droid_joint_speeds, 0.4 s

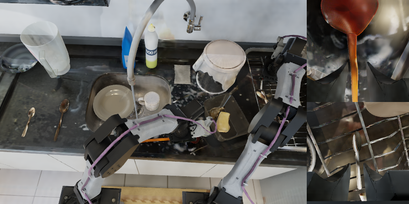R joints -27 135 127 -48 -6 -8, 510 -471 106, 54 -15 -83, -28 -96 -1, 21. L joints -51 117 81 -40 9 30, 246 -91 16, 3 -29 -96, -99 -13 1, 30. Camera -32 0 849, 48 1 -88, 4 -100 1

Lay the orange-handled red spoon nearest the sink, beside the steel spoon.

[0.00, -0.01, 0.00, 0.01, -0.02, -0.01, 1.00, 0.00, 0.00, 0.00, 0.00, 0.00, 0.00, 1.00]
